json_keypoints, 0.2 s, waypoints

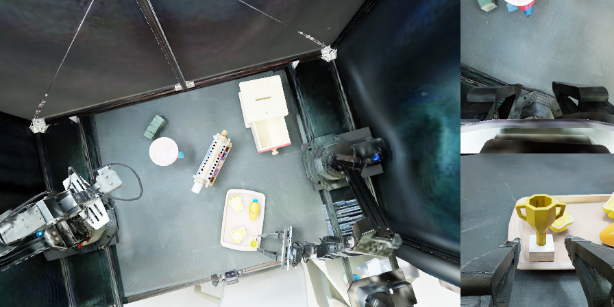R -221 -132 42, 35 92 -15, 93 -36 -2, 39. L 74 279 253, 4 -9 -99, -92 -39 0, 39. Camera 41 -83 1002, 9 -3 -100, -25 -97 0
{"right": {"points": [-262.8, -243.3, 60.3, -248.5, -121.8, 42.8, -193.1, -142.9, 41.7]}, "left": {"points": [69.1, 290.4, 372.4, 47.0, 267.6, 253.0, 101.6, 290.8, 253.2]}}

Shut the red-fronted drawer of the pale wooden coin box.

{"right": {"points": [-265.6, -266.2, 100.2, -241.2, -146.6, 79.9, -187.6, -173.2, 76.5]}, "left": {"points": [69.4, 289.8, 371.7, 47.3, 267.7, 252.1, 102.4, 290.6, 252.6]}}
